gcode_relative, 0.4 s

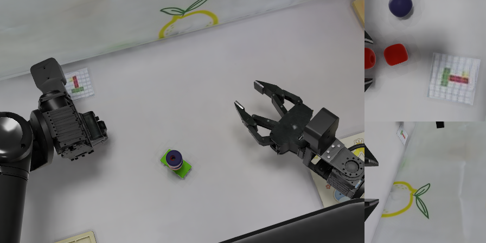R 339 -147 125, 84 48 -26, 50 -87 0, 46. L 363 171 17, 0 0 -100, 15 -99 0, 46. Camera 179 27 928, 18 -5 -98, -28 -96 0

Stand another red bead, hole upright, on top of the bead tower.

T1 G91 G1 X0.0 Y0.0 Z0.0 A0.0 B0.0 C0.0 S46.9
T2 G91 G1 X2.9 Y1.2 Z0.4 A-0.1 B0.6 C-2.5 S47.0
